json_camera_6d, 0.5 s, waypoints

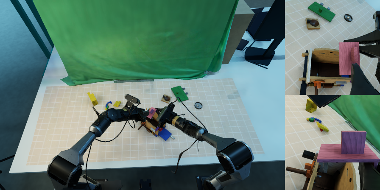R 77 84 972, -67 -33 66, 55 -83 13, 4. L 11 88 899, 70 -1 71, 67 34 -66, 26. Camera 1027, -2 -56 -83
{"right": {"position": [0.077, 0.084, 0.972], "rotation": [-0.506, -0.450, -0.736, 0.545, -0.828, 0.132], "gripper": 0.004}, "left": {"position": [0.011, 0.088, 0.899], "rotation": [0.230, -0.942, -0.247, 0.672, 0.337, -0.660], "gripper": 0.026}}

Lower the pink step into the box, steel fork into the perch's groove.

{"right": {"position": [0.076, 0.081, 0.965], "rotation": [-0.488, -0.455, -0.745, 0.558, -0.819, 0.134], "gripper": 0.000}, "left": {"position": [0.011, 0.088, 0.899], "rotation": [0.229, -0.942, -0.245, 0.673, 0.335, -0.659], "gripper": 0.026}}
